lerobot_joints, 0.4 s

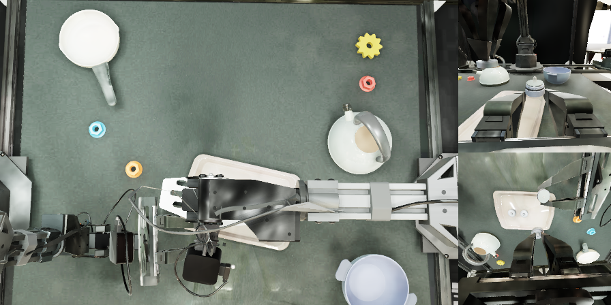R joints 0 29 -26 -1 88 -81, 15 14 152, 1 -3 -100, 16 99 -3, 8. L joints -16 28 57 -15 -89 2, -55 40 96, 1 -100 8, -100 -1 0, 24. Camera 7 17 856, 11 -3 -99, 0 -100 3
{"right_j1.pos": -0.3, "right_j2.pos": 28.6, "right_j3.pos": -25.7, "right_j4.pos": -1.4, "right_j5.pos": 88.2, "right_j6.pos": -81.2, "right_grip.pos": 16, "left_j1.pos": -16.4, "left_j2.pos": 28.1, "left_j3.pos": 57.1, "left_j4.pos": -15.4, "left_j5.pos": -88.8, "left_j6.pos": 1.9, "left_grip.pos": 47}

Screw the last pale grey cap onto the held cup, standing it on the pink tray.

{"right_j1.pos": 5.7, "right_j2.pos": 33.0, "right_j3.pos": -39.1, "right_j4.pos": -1.0, "right_j5.pos": 96.4, "right_j6.pos": -82.4, "right_grip.pos": 0, "left_j1.pos": -16.4, "left_j2.pos": 28.1, "left_j3.pos": 57.1, "left_j4.pos": -15.4, "left_j5.pos": -88.8, "left_j6.pos": 1.9, "left_grip.pos": 30}
